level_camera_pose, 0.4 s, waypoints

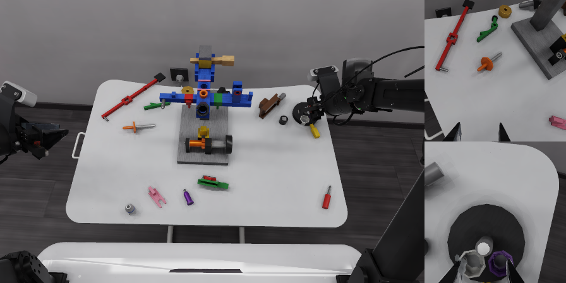R 315 641 466, -13 87 49, 97 0 25, 32. L -316 513 305, 53 60 59, 82 -21 -52, 30. Camera 700, 3 88 48, 100 -3 0
R579660366487587549597500525032 L421628326553560559582479448030

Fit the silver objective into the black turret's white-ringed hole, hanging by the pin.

R578668370487587548597500525032 L421628326553561559582479448031
